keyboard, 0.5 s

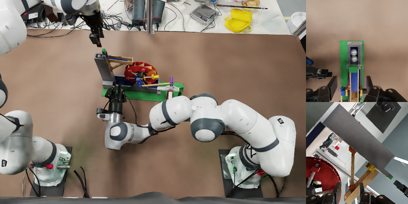R -184 897 551, 0 -15 99, -64 -76 -12, 35. L -247 692 680, 1 100 0, 8 0 100, 57. Camera 1092, 2 90 45, 100 -2 0

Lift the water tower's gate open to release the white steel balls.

R> x1 L> a2 f11 x1
